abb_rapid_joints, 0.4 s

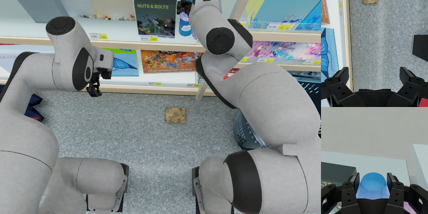R joints -17 -15 22 -136 -48 188 5, 609 -87 543, 88 14 -45, 16 -99 1, 46. L joints 0 -41 1 -152 -1 113 45, 341 247 390, 3 -2 -100, -100 0 -3, 85. Camera -14 5 1114, 34 1 -94, 4 -100 1
T_ROB_R: MoveAbsJ [-16.6,-15.1,22.4,-135.6,-47.6,188.2,5.5], vmax, fine, tool0;
T_ROB_R: g_MoveTo 45.8;
T_ROB_L: MoveAbsJ [-0.4,-40.6,1.0,-152.3,-0.7,113.5,45.3], vmax, fine, tool0;
T_ROB_L: g_MoveTo 85.0;

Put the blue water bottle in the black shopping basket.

T_ROB_R: MoveAbsJ [-5.9,-27.7,16.5,-143.8,-42.3,174.3,5.8], vmax, fine, tool0;
T_ROB_R: g_MoveTo 5.7;
